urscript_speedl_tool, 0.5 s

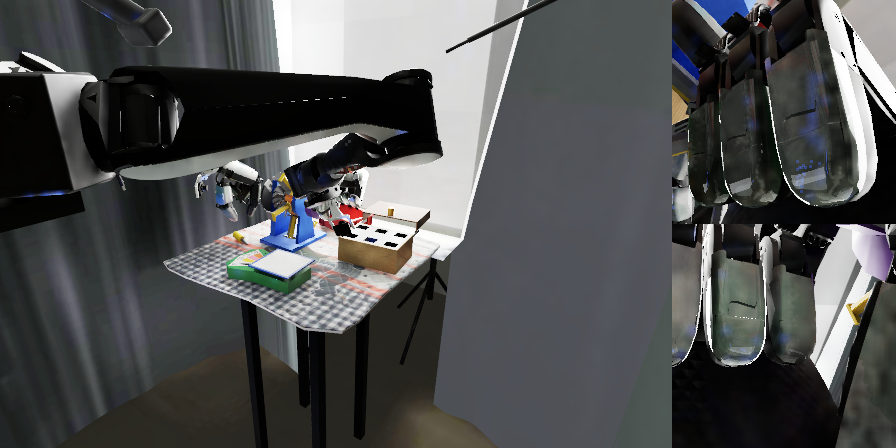R -14 306 866, -58 47 66, -62 27 -74, 22, tips 52 97 65, 58 52 72, 21 78 1, 33 77 -15, 45 76 -30. L -245 346 952, 37 85 -37, 69 0 72, 30, tips 28 -108 69, 31 -56 76, 12 -85 1, 27 -83 -11, 43 -81 -24. Camera 416, 0 37 93, 100 0 0

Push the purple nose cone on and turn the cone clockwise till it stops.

speedl(in_tool([-0.010, -0.011, 0.017, -0.07, -0.01, -0.04]), a=5) # right
rq_move(255) # right
set_thumb([0.000, 0.000, 0.000]) # right
set_index([0.000, 0.000, 0.000]) # right
set_middle([0.000, 0.000, 0.000]) # right
set_ring([0.000, 0.000, 0.000]) # right
set_little([0.000, 0.000, 0.000]) # right
speedl(in_tool([0.000, 0.000, 0.000, 0.00, 0.00, 0.00]), a=5) # left
rq_move(183) # left
set_thumb([0.000, 0.000, 0.000]) # left
set_index([0.000, 0.000, 0.000]) # left
set_middle([0.000, 0.000, 0.000]) # left
set_ring([0.000, 0.000, 0.000]) # left
set_little([0.000, 0.000, 0.000]) # left
